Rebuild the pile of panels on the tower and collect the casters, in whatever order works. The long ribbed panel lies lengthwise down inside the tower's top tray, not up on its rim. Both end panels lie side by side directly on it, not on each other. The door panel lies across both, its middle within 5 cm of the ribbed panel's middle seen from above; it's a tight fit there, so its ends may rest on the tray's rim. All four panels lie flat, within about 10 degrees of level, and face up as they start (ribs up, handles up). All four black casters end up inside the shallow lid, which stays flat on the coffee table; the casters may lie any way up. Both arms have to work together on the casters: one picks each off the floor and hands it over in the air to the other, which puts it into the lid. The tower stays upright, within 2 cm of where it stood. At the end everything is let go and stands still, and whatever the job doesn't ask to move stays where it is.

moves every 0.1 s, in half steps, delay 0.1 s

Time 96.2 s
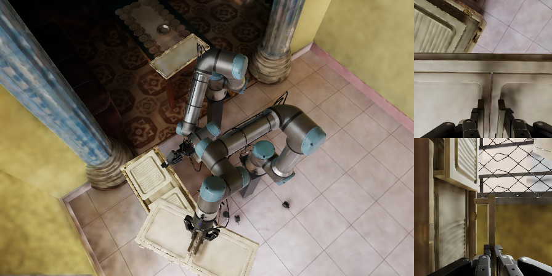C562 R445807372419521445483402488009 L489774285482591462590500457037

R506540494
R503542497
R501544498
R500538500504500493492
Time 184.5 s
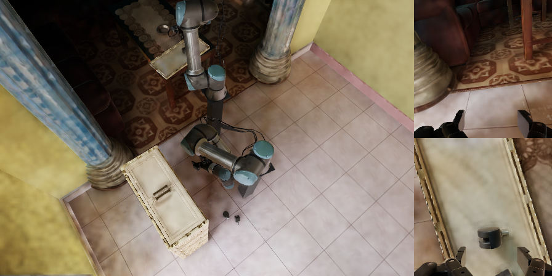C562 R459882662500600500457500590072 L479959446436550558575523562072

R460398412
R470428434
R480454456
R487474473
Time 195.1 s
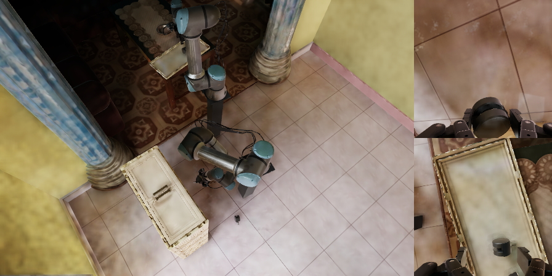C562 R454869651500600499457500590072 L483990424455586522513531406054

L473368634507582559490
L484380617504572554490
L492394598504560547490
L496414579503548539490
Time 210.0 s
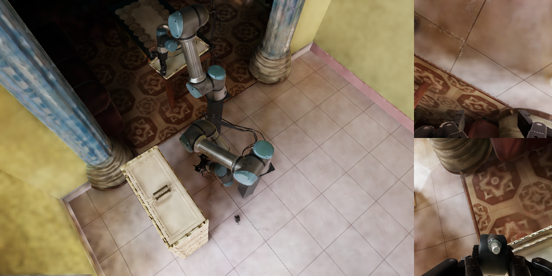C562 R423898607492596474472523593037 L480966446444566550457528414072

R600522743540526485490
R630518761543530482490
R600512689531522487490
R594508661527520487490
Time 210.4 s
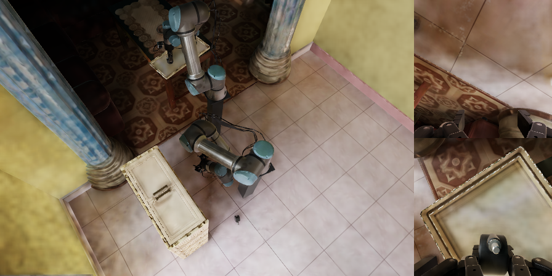C562 R436901638497600492484507599037 L480966446444566550457528414072

R565506606517514493490
R542504568510508495490
R524502537505504497490
R511502518
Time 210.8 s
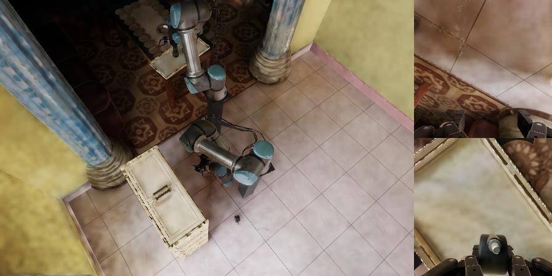C562 R444901650500600499490501599037 L480966446444566550457528414072

R505502510
R501502504
hold
hold
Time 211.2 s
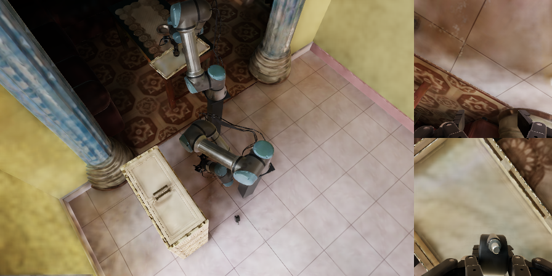C562 R444901651500600500490500599037 L480966446444566550457528414072

hold
R500510500
R500518500
R500524500
R500530500
R501534498
R501534498
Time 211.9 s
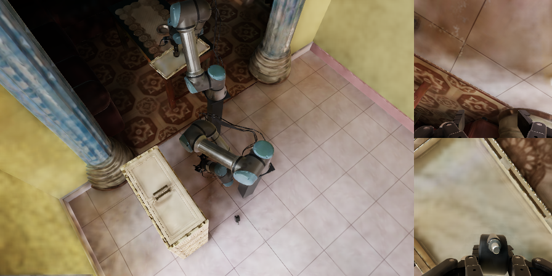C562 R444905651500600500490500599037 L480966446444566550457528414072

R501528498
R501520498
R501512496500500500536
R501506496500500500536
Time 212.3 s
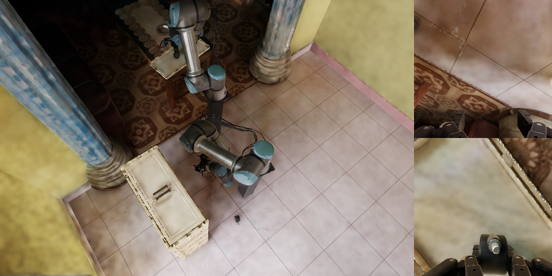C562 R444907651500600500490500599037 L480966446444566550457528414072

R501502496500500500536
R501500496500500500536
R501476498500500500534
R501450498500500500517
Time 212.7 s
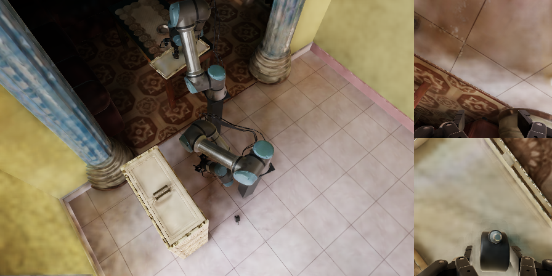C562 R444907651500600500490500599071 L480966446444566550457528414072

R499416497
R499390497
R490372478
R484364457
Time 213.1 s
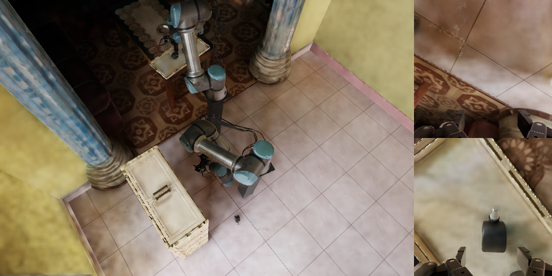C562 R445898651500600500490500599072 L480966446444566550457528414072

R473364431
R467368412
R466384408
R467400410
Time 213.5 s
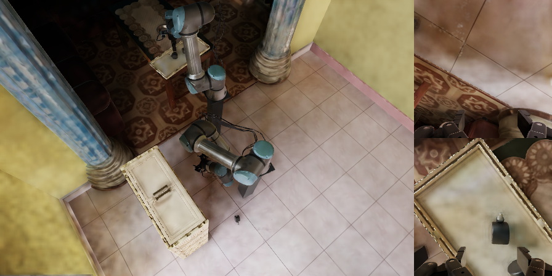C562 R441881643500600500490500599072 L480966446444566550457528414072

R477430434
R485456455
R491476474
R496488486
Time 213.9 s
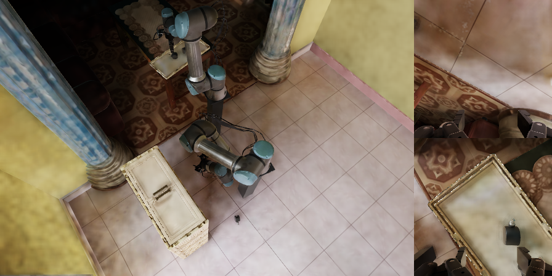C562 R439873635500600500490500599072 L480966446444566550457528414072

R498494493
hold
hold
R503504505
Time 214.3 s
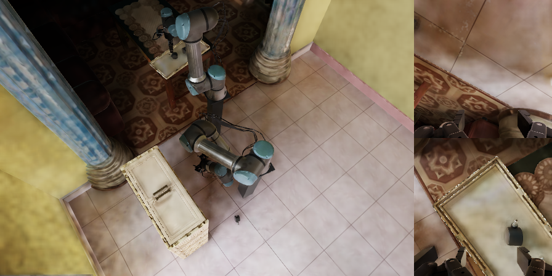C562 R438872634500600500490500599072 L480966446444566550457528414072

R502506507
R502506507
R502506507
R502506507
R502506507 L497506495
R503504505 L489526474502494501500
R501504504 L478554443504488501500
L467588404505478504500
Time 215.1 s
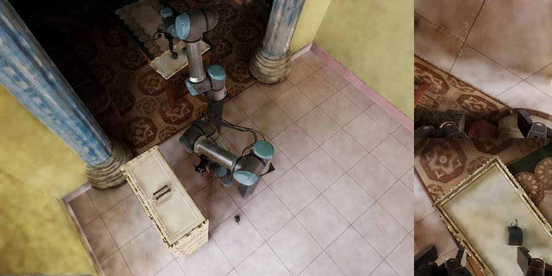C562 R438873634500600500490500599072 L479968444443566549458528414072

L463620365507470504500
L465646325508464507500
L475666293510458509500
L484632331508466509500
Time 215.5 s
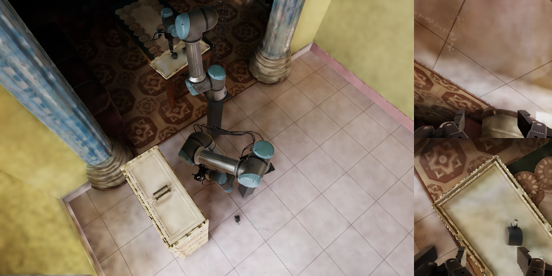C562 R438873634500600500490500599072 L475982428436563543469531410072

L501638316507462511500
L519642305507460513500
L540652284506454514500
L539620328505464512500
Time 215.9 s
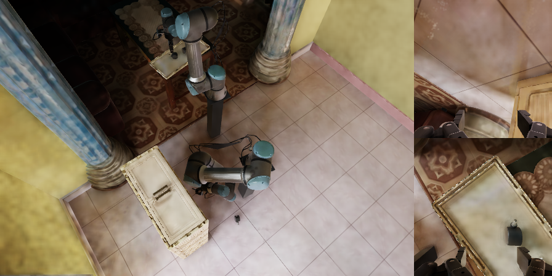C562 R438873635500600500490500599072 L475999405427559534483532407072

L556618329502462513500
L572612338502464513500
L584608340500462515500
L590600354500464513500
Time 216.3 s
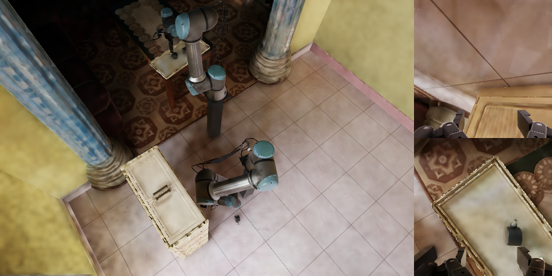C562 R438873635500600500490500599072 L482999384419554523496533406072

L584584378498468512500
L567562412500476508500
L547540443498484506500
L529524469499492504500
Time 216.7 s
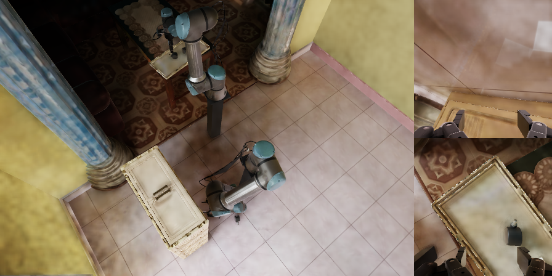C562 R438873635500600500490500599072 L491999370415551512506533406072

L516512484
L507506492
L503502497
hold
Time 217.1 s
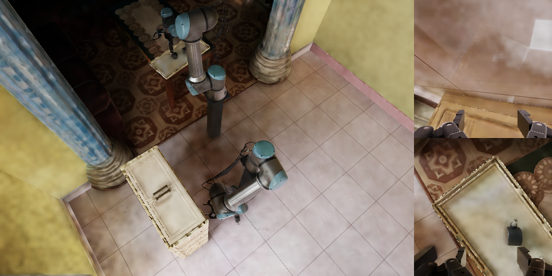C562 R438873635500600500490500599072 L493999368414550510507532406072

hold
L500504492501498496500
L505510472504492489500
L512520441507482477500
L525528405513472464500
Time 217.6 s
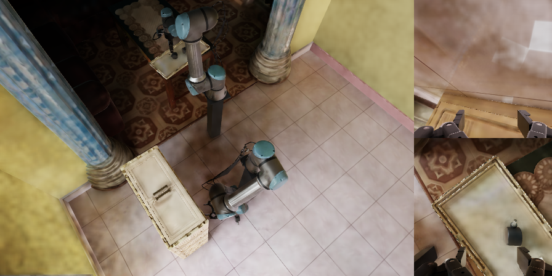C562 R438873635500600500490500599072 L494999365416553509512533406072

L550534373520460450500
L584534352528452437500
L624530344537444430500
L666518353547440425500
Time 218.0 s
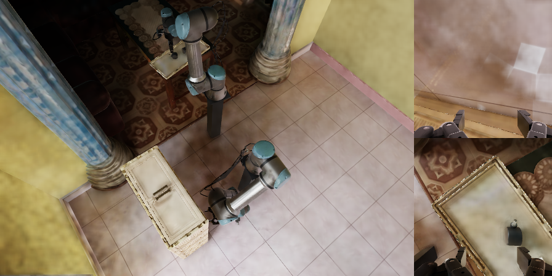C562 R438873635500600500490500599072 L500999351427569501533536413072

L705500375555436425500
L734480410561434427500
L750458451566436430500
L752438491568440437500
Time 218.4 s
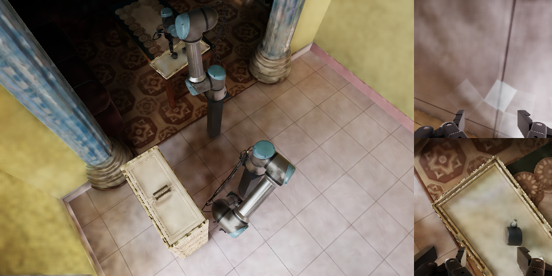C562 R438873635500600500490500599072 L524999336452588503566538435072

L737424526567444448500
L710416551562452456500
L672420560553460466500
L626434554539470477500
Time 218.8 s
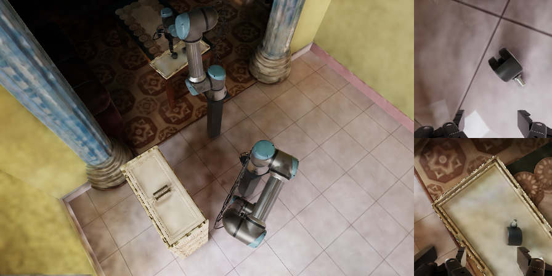C562 R438873635500600500490500599072 L552999339470593519586535463072

L580454540526480485500
L545472523515488492500
L522484511508494496500
L510492503
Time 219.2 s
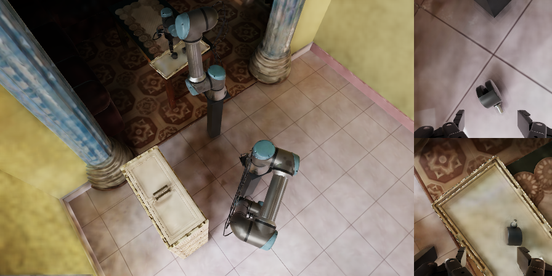C562 R438873635500600500490500599072 L561999343474593527590533473072

L504496501
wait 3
L499504502503492499500
L499510504504484495500
L495520509507472492500
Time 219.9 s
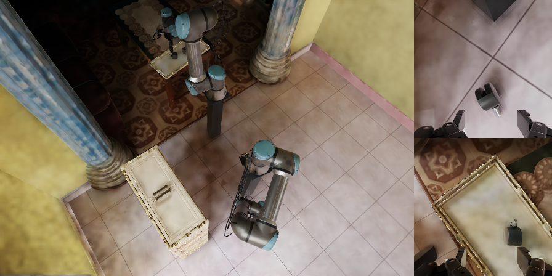C562 R438873635500600500490500599072 L562999344474593527591533475072

L493528515510462488500
L490534518513454485495
L492538520516448484495
L492540520516446484493
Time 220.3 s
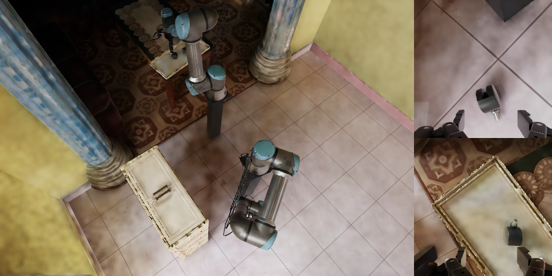C562 R438873635500600500490500599072 L561999345474593527595529492072

L491542522516444484490
L489544522515452486495
L488544519512460489500
L488540517509470490500
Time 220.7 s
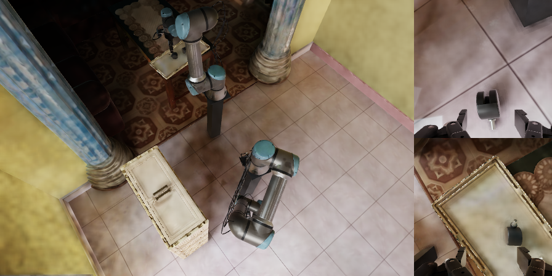C562 R438873635500600500490500599072 L560999348474593527596522516063

L489540515506480494500
L489540515503488497500
L488542513503494499500
L488542513
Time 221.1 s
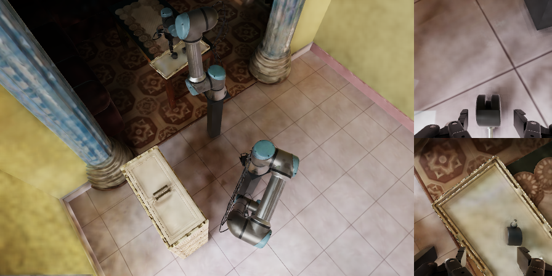C562 R438873635500600500490500599072 L559999350474593527595520522063

L488542513
L488542513
L490532512
L493522508
